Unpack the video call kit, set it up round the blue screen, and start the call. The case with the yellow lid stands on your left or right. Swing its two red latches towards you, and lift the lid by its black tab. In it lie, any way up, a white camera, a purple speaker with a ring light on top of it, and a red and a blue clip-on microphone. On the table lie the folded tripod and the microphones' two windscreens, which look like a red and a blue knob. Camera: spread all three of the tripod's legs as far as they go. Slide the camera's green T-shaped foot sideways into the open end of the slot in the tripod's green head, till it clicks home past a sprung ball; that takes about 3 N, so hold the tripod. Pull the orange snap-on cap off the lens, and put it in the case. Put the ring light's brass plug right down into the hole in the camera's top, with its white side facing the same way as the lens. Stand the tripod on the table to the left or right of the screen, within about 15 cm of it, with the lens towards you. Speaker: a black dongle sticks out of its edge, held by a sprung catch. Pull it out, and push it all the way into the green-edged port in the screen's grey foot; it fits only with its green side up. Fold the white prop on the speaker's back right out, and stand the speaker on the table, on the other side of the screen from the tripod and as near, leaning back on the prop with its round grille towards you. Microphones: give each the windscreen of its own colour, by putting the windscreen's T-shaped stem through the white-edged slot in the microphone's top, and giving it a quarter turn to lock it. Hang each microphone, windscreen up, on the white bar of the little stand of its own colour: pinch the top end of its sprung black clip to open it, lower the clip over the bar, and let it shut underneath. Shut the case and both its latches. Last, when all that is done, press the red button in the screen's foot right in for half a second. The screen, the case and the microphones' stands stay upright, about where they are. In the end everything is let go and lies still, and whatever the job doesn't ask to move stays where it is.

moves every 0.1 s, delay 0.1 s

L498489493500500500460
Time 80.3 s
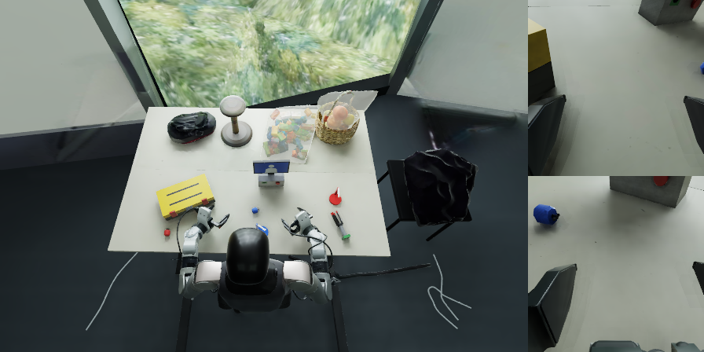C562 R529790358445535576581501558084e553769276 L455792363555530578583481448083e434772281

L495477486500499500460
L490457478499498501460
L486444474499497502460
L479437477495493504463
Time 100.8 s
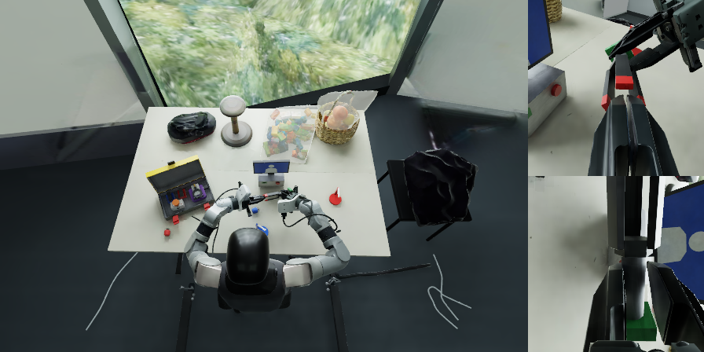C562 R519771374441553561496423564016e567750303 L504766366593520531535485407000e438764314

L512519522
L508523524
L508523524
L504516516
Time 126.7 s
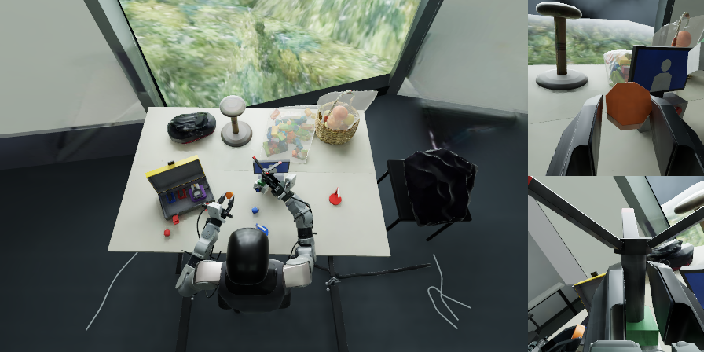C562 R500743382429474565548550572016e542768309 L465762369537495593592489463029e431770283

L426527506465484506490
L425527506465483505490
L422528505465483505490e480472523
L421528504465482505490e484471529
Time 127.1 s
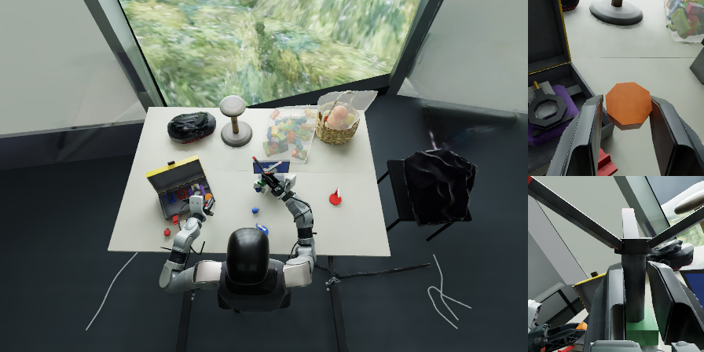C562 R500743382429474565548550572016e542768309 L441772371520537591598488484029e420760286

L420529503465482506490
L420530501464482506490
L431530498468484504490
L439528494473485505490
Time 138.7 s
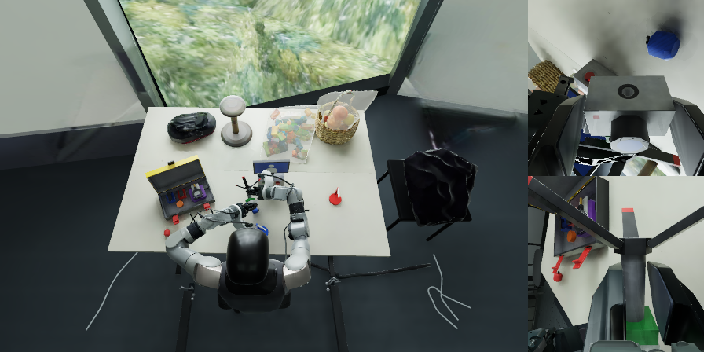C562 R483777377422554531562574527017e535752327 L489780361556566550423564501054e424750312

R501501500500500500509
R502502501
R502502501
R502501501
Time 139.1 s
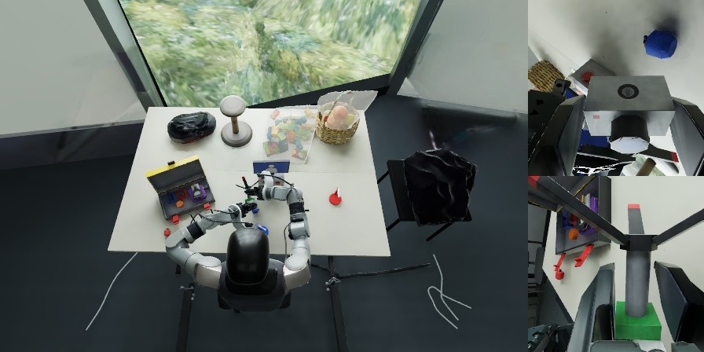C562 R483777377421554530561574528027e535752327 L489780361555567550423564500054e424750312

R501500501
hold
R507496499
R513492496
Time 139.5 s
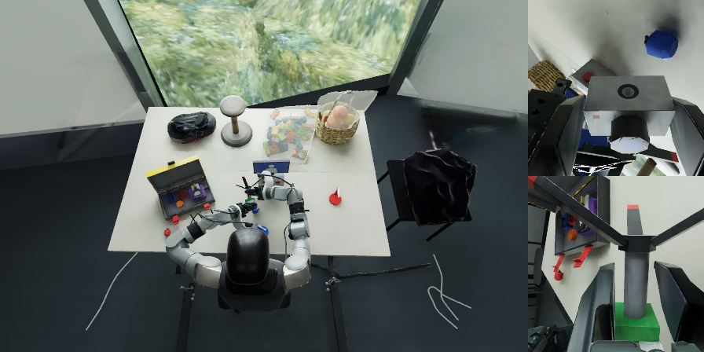C562 R483777377422554531562574527027e536752326 L489780361556567550423564501054e424750313

R519486490
R522482488
R518483493502498500500 L500495495499502490490
R513487498504499499500 L499490490498505480490
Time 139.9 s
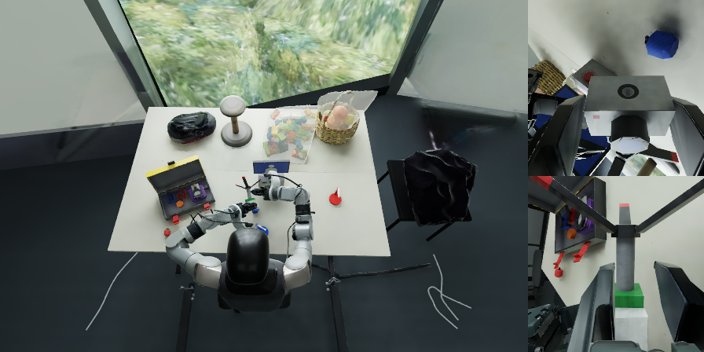C562 R490773375423555532563573527027e539753325 L489780361557566549424565501054e424750312

R514491502507500496500 L498483487495507466490
R517490504509501495500e518494496 L500477487494508456490
R520492503510501494500e522495494 L498475490492506450490
R518492501510500495500 L496473492491504448490
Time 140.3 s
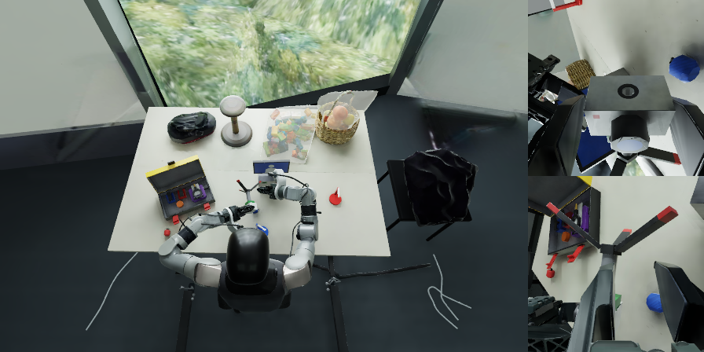C562 R498769377427556538568566532027e544752324 L489776356582540540456590501054e420751305

R515492498510499496500 L494474496489501448490
R519491499511501495500 L493476497487499449490
R522493498512502494500 L491479500485496450490
R524492498513502494500 L489482502483494451490
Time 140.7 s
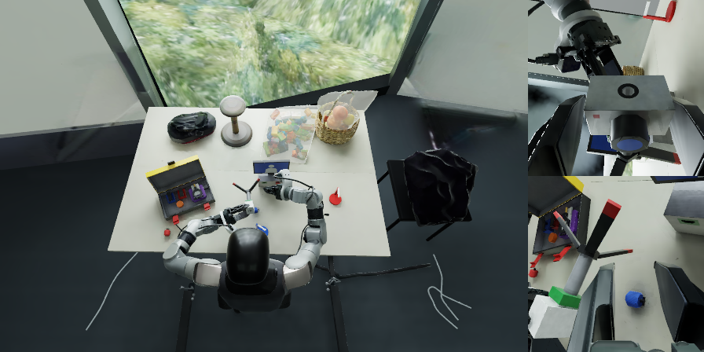C562 R504767376431556545572557539027e550751321 L488768354592489537517598488054e423758302

R525491497513502494500 L488484506480491452490
R525491496514503493500e523499481 L488485509477489454490
R526492493514503493500e525499476 L488487514474486456490
R525493490514502494500 L488488517472484458490
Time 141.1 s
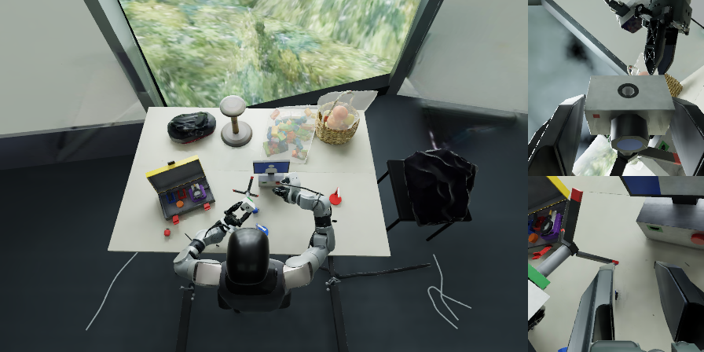C562 R514765375438555556578544544027e557752315 L486762356569453555568568473054e430767299

R523493486515501494500 L489490522468482462490
R529491486516503493500 L491494525465481466490
R532491483518504492500 L493497531461480473490e522514488
R533490481519504492500 L494500535459479478490e530514503
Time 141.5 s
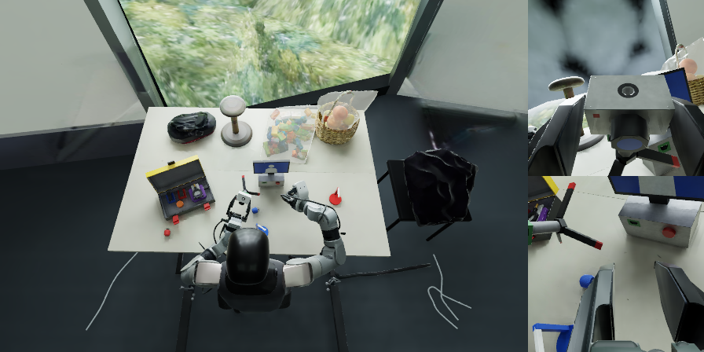C562 R523765368443550565582530549027e565753302 L481759364530457586595521478054e437773294

R535491477520504490500 L493504542456479487490
R538490474521504489500 L495508546454480494490
R534490476519504490500 L499513542459486501490
R529490480518503492500 L499519536465491506490
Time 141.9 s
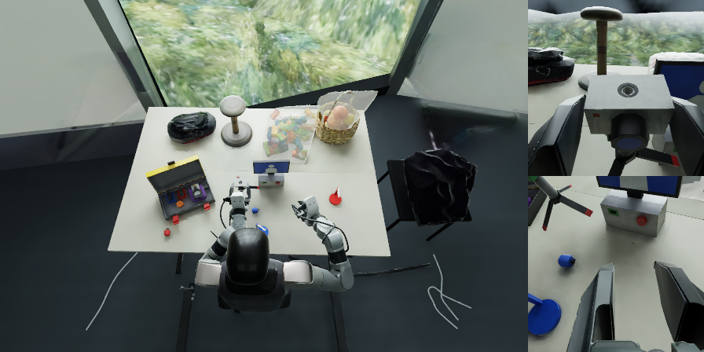C562 R534765358450543575586513549027e568755284 L478757381498501600600497502054e450775303

R518491490512502495500 L498527520478496507490
R511494497506502496500 L501529507489500504490
R506497501502501497500 L505518499498502501490
R506501500 L508504500502503500490
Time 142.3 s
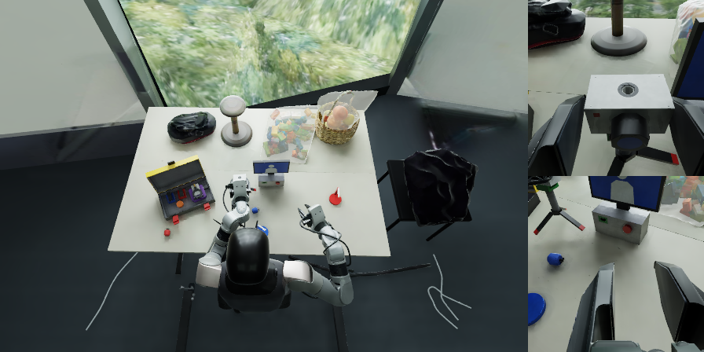C562 R539762354453534581587503549027e567755274 L476766388489527596599504511054e457771312

R506503499 L509496500502503500490
R506503500 L508497500502503501490
R505503500 L508497499501503501490
R503502500 L508496500502503501490
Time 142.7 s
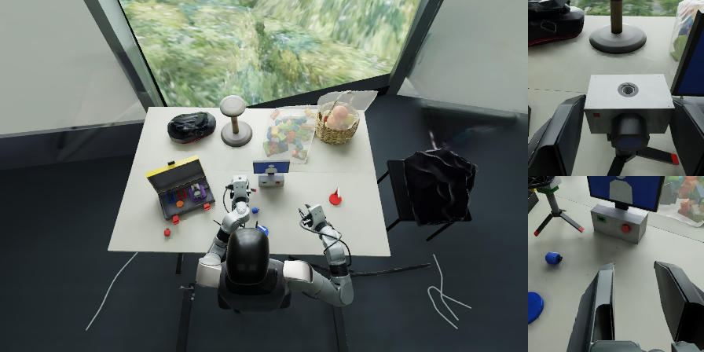C562 R539762354454535581587502549027e567755274 L476767388489527596599504510054e456772312

R502502500 L506497500
R501501500 L504497500
L502497500
L501498500
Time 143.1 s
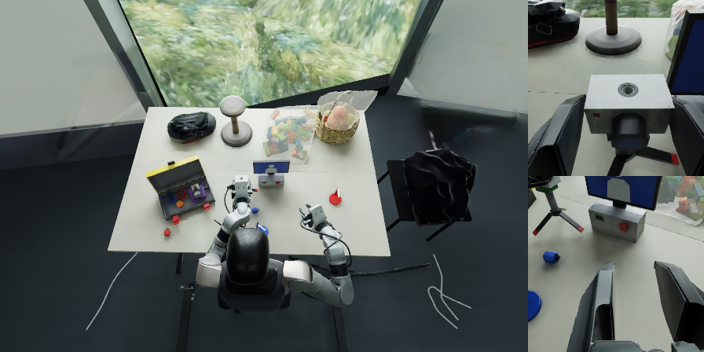C562 R540762354454536582588501548027e567755274 L477766388491526596600505508054e456772312

hold
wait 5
L500503500
L500506499
L499506499
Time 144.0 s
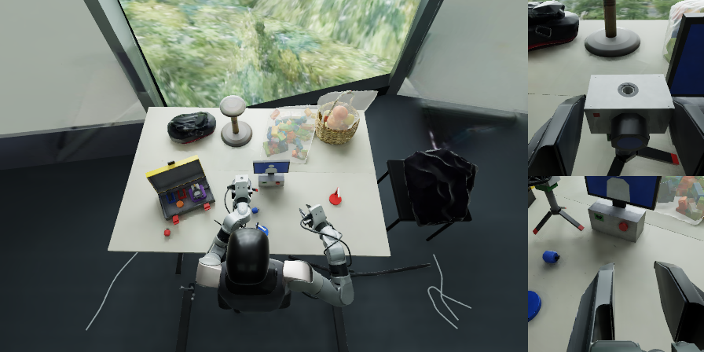C562 R540762354454536582588501548027e567755274 L478766388492524597600504508054e456772312

L499510499
L499511499
L499511499
L498511499
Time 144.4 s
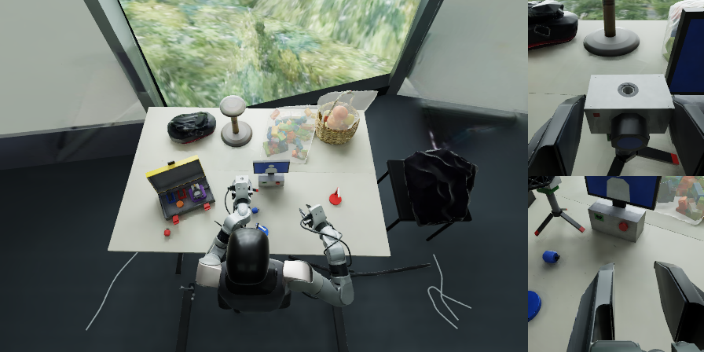C562 R540762354454536582588501548027e567755274 L478767388492524597600504507054e456772311

L498512499
L499511499
L499510499
L499511499
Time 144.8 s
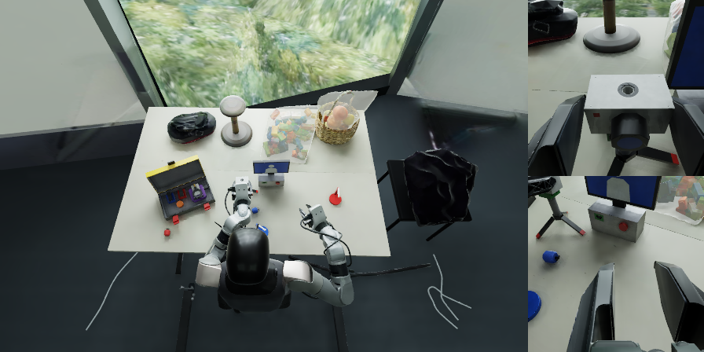C562 R540762354454536582588501548027e567755274 L478769388492524597600504507054e455773310

L499511499
L499510499
L499510499
L498510498
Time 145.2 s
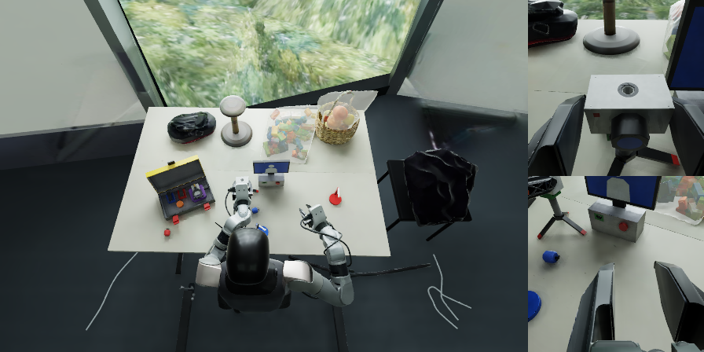C562 R540762354454536582588501548027e567755274 L478770388492522597600504508054e455773309

L498510498
L500500500500500500490
hold
L500500500
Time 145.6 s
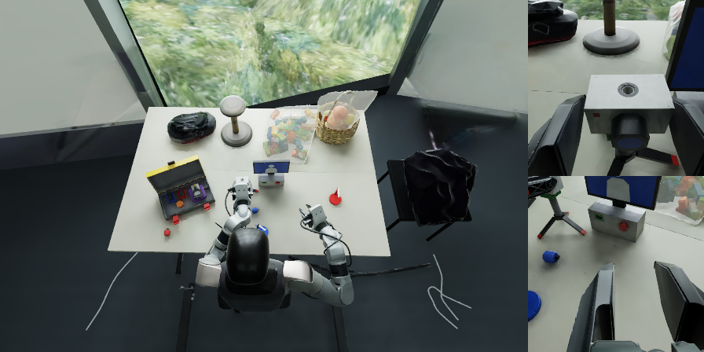C562 R540762354454536582588501548027e567755274 L478770388492522597600503508054e455773309

hold
L500500500500500500524
L500500500500500500524
L500499500500500500520
L500497500
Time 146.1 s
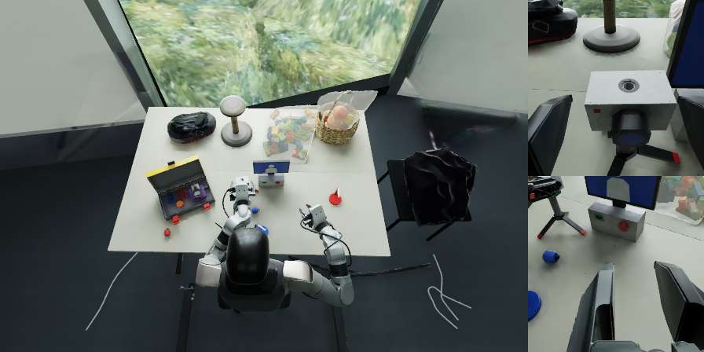C562 R540762354454536582588501548027e567755274 L478770388492523597600504508075e455773309

L500497500
L500497500
L500497500
L500498500
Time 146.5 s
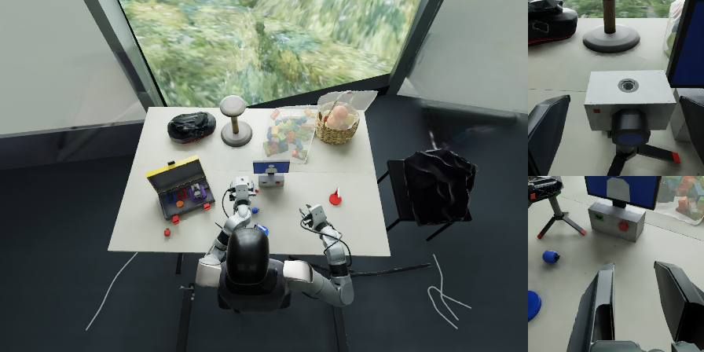C562 R540762354454536582588501548027e567755274 L478770388492523597600504507077e455773309

hold
L501497493
L501496486
L503495475
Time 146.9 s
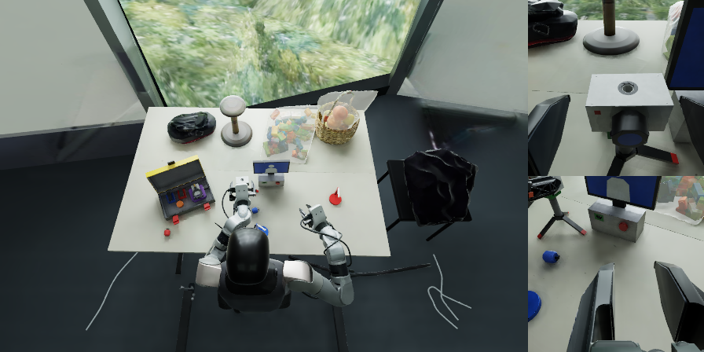C562 R540762354454536582588501548027e567755274 L478769387492522597600503508077e455773308

L505495469
L493487479
L481479491501502500500
L456481501498496499500
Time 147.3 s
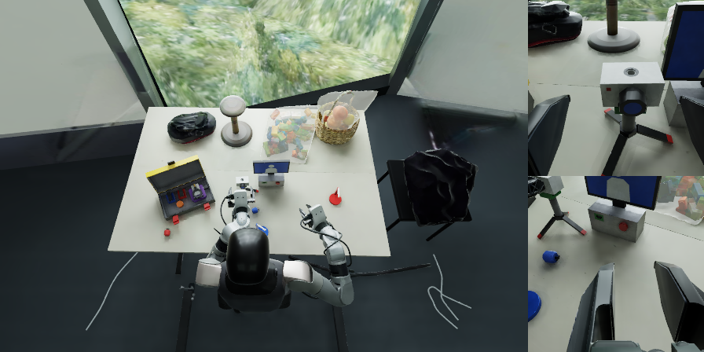C562 R540762354454536582588501548027e567755274 L476765379492521597600504508077e454775305

L438485504495490498500
L431504505487476494500
L432520504481464492500
L441538502477456488500
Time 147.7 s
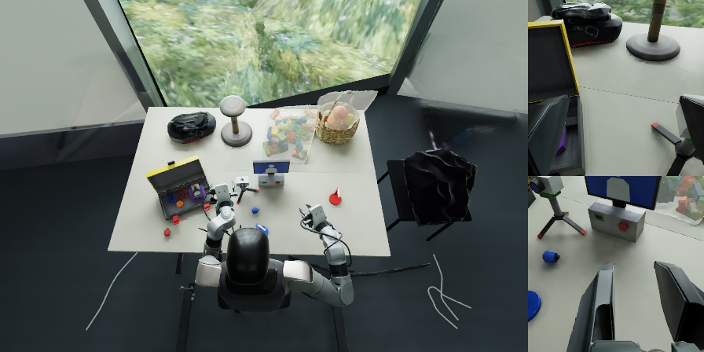C562 R540762354454536582588501548027e567755274 L456761381474528592596501527077e452772309

L448546499477454487500
L454550497479452485500
L458550497482452483500
L468546497487459484500e514474524
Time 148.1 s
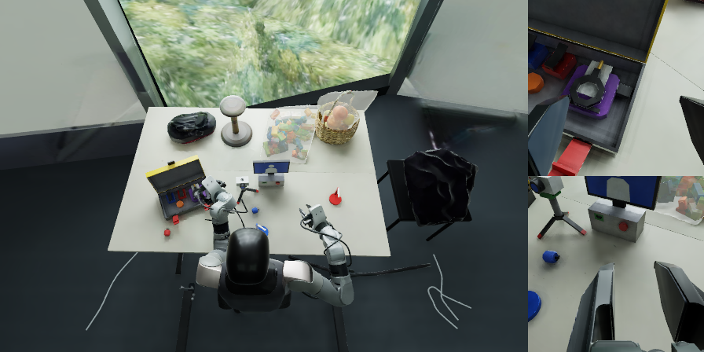C562 R540762354454536582588501548027e567755274 L438774382440556557568497574077e463767317

L476542497490467487500e507475521
L487526497494481494500
L494512498497492499500
hold
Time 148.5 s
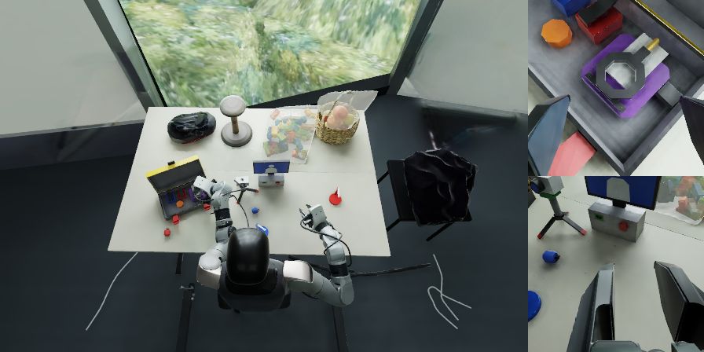C562 R540762354454536582588501548027e567755274 L430787381434571526536499593077e465760324

L501496503
L501496503
L502496503
L501496503
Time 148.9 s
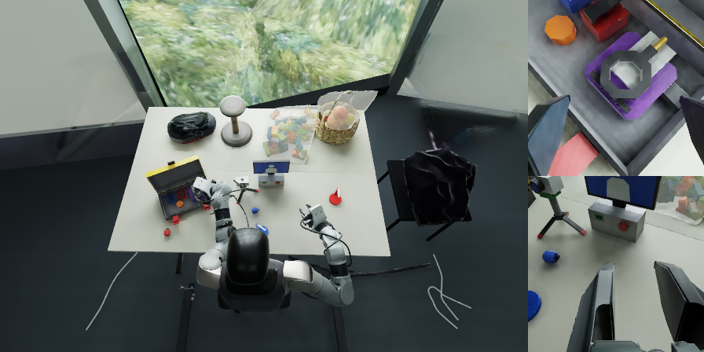C562 R540762354454536582588501548027e567755274 L430788380434571525534499594077e465760324

L501497502
L501498502
L500498501
hold
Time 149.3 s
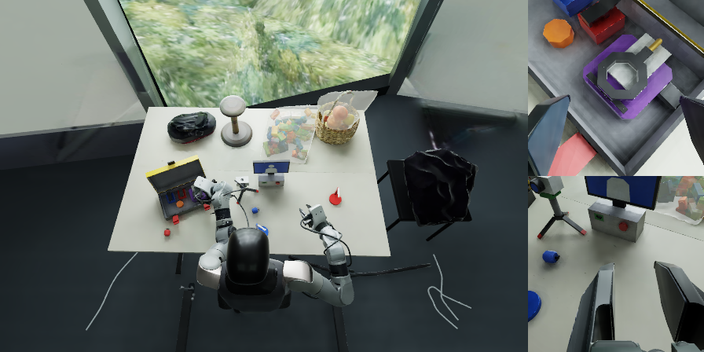C562 R540762354454536582588501548027e567755274 L430787381433570526535500593077e465760324

hold
hold
L500500500500500500483
L500500500500500500483
L500500500500500500491
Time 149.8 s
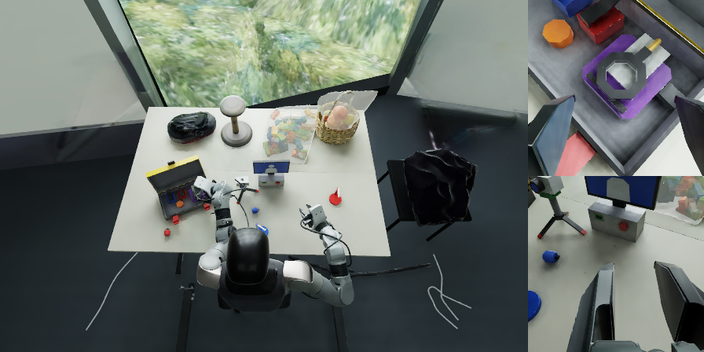C562 R540762354454536582588501548027e567755274 L430787381433570526536500593066e465760324

hold
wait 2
L491507502
L482515504
L479521506
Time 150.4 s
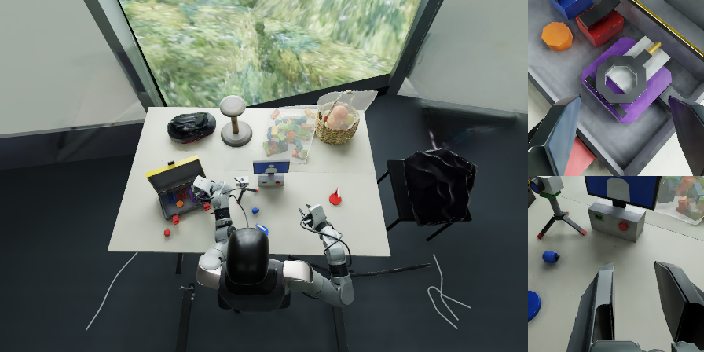C562 R540762354454536582588501548027e567755274 L428788382433569526536499593061e464760324

L482523505
L491516503
L497508501
L500503500
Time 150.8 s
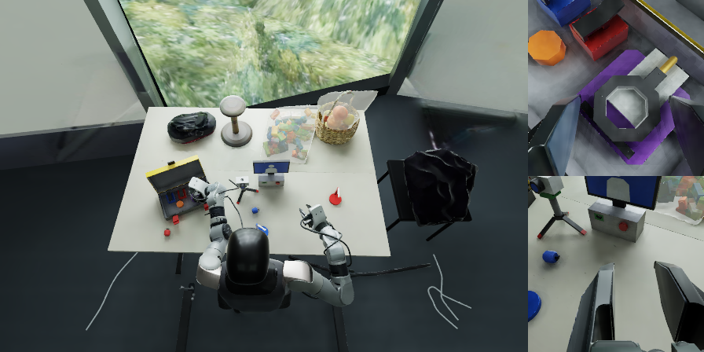C562 R540762354454536582588501548027e567755274 L423793383433569526536500593061e460759325

L499502499
L499502499
L499502499
L499502499
L500502499
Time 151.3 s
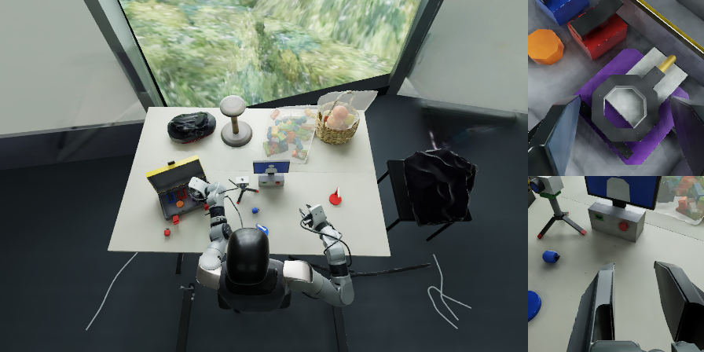C562 R540762354454536582588501548027e567755274 L423793384433569526536499593061e460758326

hold
hold
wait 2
L500501499499500500460
L500501499499500500460
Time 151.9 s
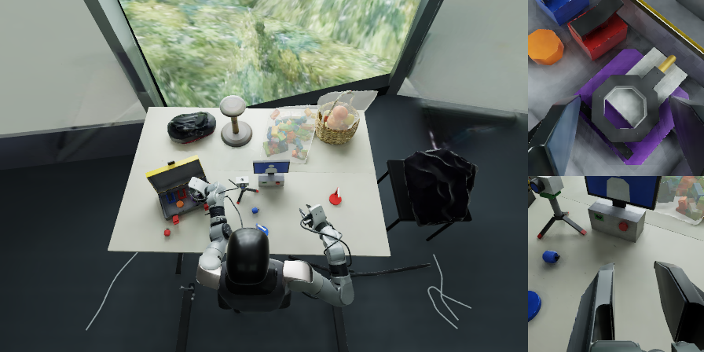C562 R540762354454536582588501548027e567755274 L423793384433569527536499593054e460758326

L500501498499500500460
L501502499499500499460
L501502499499500499460
L501502499499500499460
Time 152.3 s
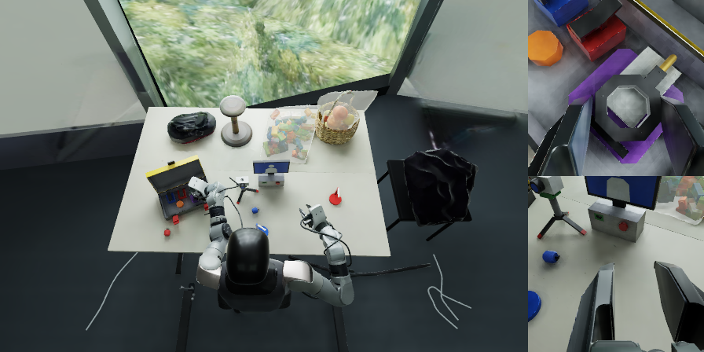C562 R540762354454536582588501548027e567755274 L423793384433569526536499593044e459758326

hold
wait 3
L500493499
L500485500
L500474501
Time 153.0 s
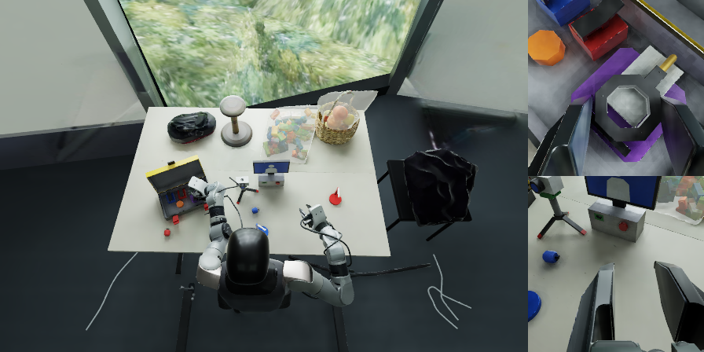C562 R540762354454536582588501548027e567755274 L423793383433570525536501593044e459758326

L500464504503500501490
L500470506504500501490
L501482505504501501490
L501491505504501500490
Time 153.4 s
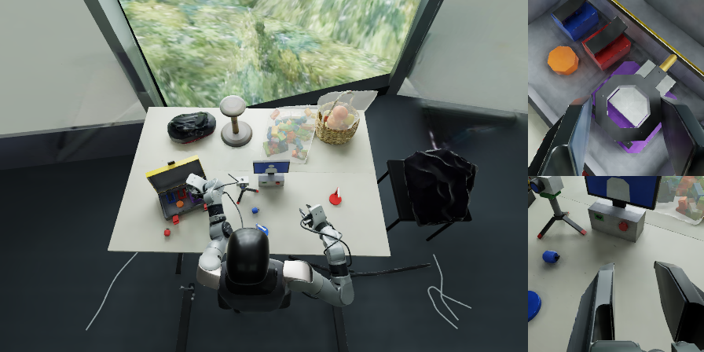C562 R540762354454536582588501548027e567755274 L422786382433571523536503593044e460757327

L500491505504500501490
L500493504503500501490
L500493504503500501490
L500494504503500501490
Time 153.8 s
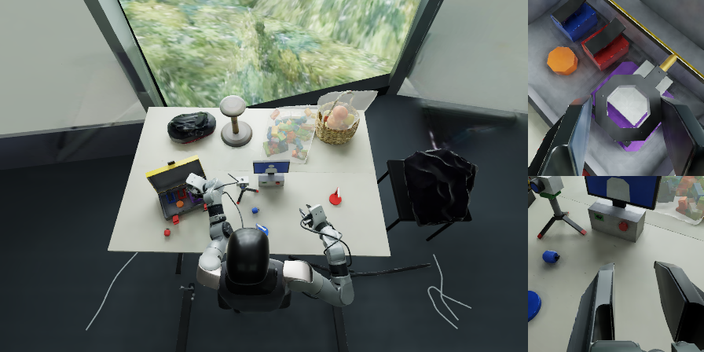C562 R540762354454536582588501548027e567755274 L423785383434571524536502593044e460757327

L500494504
L500496503
L500498501
hold
